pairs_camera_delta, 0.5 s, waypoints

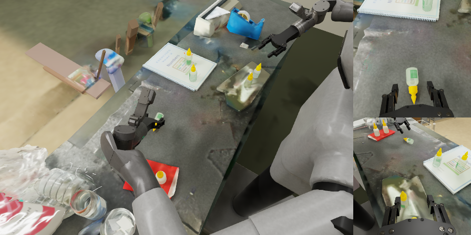R 374 -281 878, -82 57 8, -48 -75 47, 51. L -88 2 809, 23 -26 94, 95 26 -17, 56. Camera 761, 0 -54 -84

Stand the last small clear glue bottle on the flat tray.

R: position x=+0 y=+0 z=+0 grip=+1 | L: position x=+0 y=-3 z=+13 rotation rx=-0.6 ry=-0.2 rz=+0.5 grip=+1
